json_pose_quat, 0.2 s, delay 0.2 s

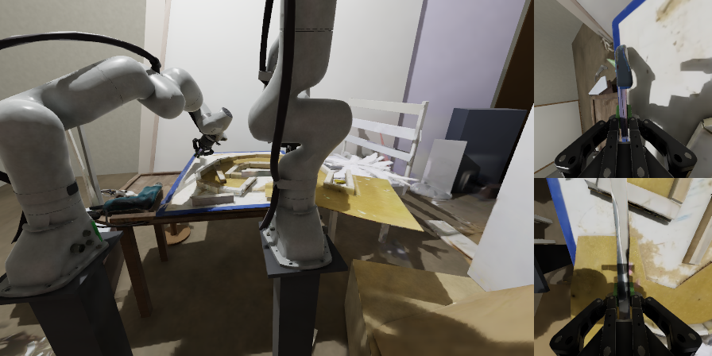R 334 -367 87, 0 10 -100, 100 -6 0, 22. L 760 81 57, 40 56 -73, -6 -77 -63, 14. Camera -579 -153 414, 93 -12 -36, -13 -99 0
{"right": {"position": [0.334, -0.367, 0.087], "rotation": [0.034, -0.728, -0.684, -0.034], "gripper": 0.022}, "left": {"position": [0.760, 0.081, 0.057], "rotation": [0.322, -0.924, 0.097, -0.182], "gripper": 0.014}}

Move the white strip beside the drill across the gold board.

{"right": {"position": [0.300, -0.428, 0.051], "rotation": [0.035, -0.745, -0.665, -0.037], "gripper": 0.000}, "left": {"position": [0.765, 0.083, 0.058], "rotation": [0.334, -0.918, 0.095, -0.191], "gripper": 0.000}}
